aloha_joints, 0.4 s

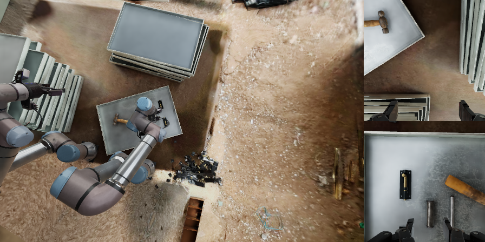R joints 76 -95 126 -120 -90 -45, 418 -204 126, 0 0 -100, -54 84 0, 46. L joints 71 -125 112 -102 -82 -15, 376 295 410, 45 -1 -89, 2 100 0, 88. Camera 283 -453 1211, 13 4 -99, 28 -96 0
[1.242, -2.187, 1.949, -1.774, -1.431, -0.261, 1.00, 1.330, -1.663, 2.192, -2.086, -1.572, -0.792, 0.53]

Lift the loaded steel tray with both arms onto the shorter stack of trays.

[1.242, -2.187, 1.949, -1.774, -1.431, -0.261, 1.00, 1.194, -1.617, 2.244, -2.212, -1.435, -0.921, 0.53]
